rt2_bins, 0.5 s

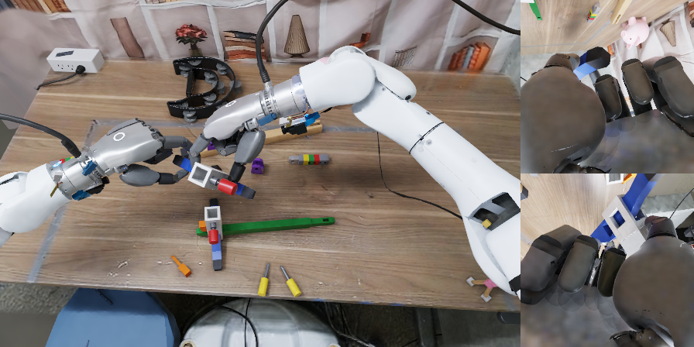R 438 86 246, -48 21 -85, -45 -89 4, 30, tips -38 -145 234, -37 -186 234, -9 -140 134, 11 -142 126, 27 -153 114. L 486 149 214, 15 -67 -73, 80 -35 49, 18, tips -37 155 225, -38 181 226, -13 148 138, 9 151 137, 24 157 119. Camera 111 -3 786, 53 2 -85, 3 -100 0

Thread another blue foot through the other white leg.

0 128 128 128 128 128 128 255 128 128 128 128 128 128 128 128 128 128 128 128 128 128 128 123 119 129 128 128 128 255 128 128 128 128 128 128 128 128 128 128 128 128 128 128 128
